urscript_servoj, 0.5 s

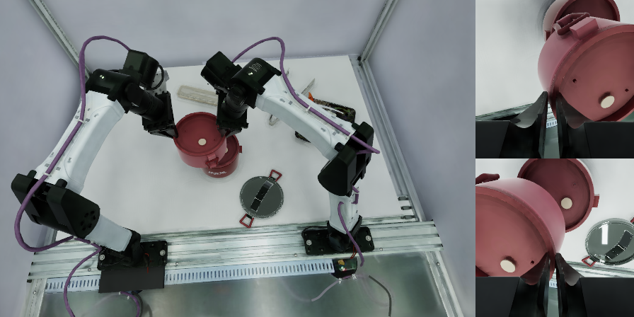R joints 46 110 117 -75 3 51, 276 9 235, 30 23 -93, -6 -97 -26, 9. L joints -22 90 93 -71 9 -24, 285 151 236, 29 -29 -91, -4 -96 29, 11. Camera -151 -8 888, 46 -2 -89, -7 -100 -2
servoj([0.7976, 1.9206, 2.0379, -1.3107, 0.0457, 0.8907]) # right
rq_move(230) # right
servoj([-0.3758, 1.5661, 1.6205, -1.2458, 0.1581, -0.4189]) # left
rq_move(224) # left

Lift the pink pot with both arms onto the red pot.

servoj([0.6730, 1.8030, 1.8192, -1.1439, -0.0259, 0.7434]) # right
rq_move(255) # right
servoj([-0.4764, 1.6526, 1.6412, -1.1470, 0.0995, -0.5583]) # left
rq_move(255) # left
